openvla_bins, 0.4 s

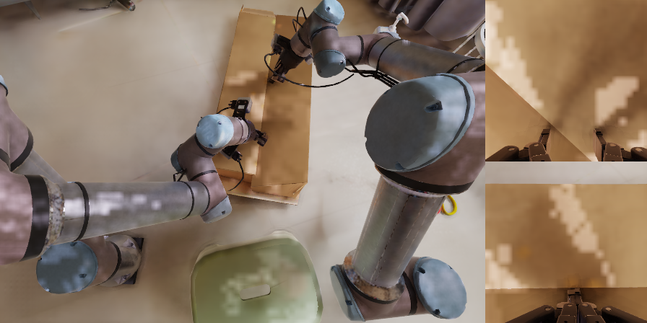R 117 -325 840, -39 26 88, 17 -92 35, 0. L 51 -110 758, 40 -14 91, -77 -59 24, 50. Camera 756, -2 -35 -94

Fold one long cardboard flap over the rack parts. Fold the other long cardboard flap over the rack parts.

128 126 123 128 128 128 118 128 128 128 128 128 128 145
